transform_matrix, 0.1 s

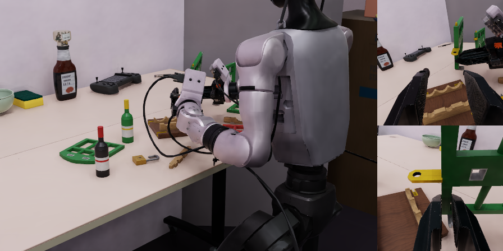R 371 -55 87, 86 50 -11, 51 -85 14, 10. L 286 63 126, 74 -66 11, -63 -74 -22, 37. Camera -585 954 466, 66 -68 -32, -72 -69 0
right matrix: 0.023 0.512 0.858 0.371 0.175 -0.847 0.501 -0.055 0.984 0.139 -0.109 0.087; gripper: 0.010
left matrix: -0.229 -0.629 0.743 0.286 -0.096 -0.745 -0.660 0.063 0.969 -0.222 0.110 0.126; gripper: 0.037

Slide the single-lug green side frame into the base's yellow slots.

right matrix: -0.092 0.551 0.830 0.350 0.199 -0.806 0.557 -0.041 0.976 0.216 -0.035 0.095; gripper: 0.000
left matrix: -0.317 -0.657 0.684 0.279 -0.052 -0.708 -0.704 0.039 0.947 -0.259 0.191 0.133; gripper: 0.030
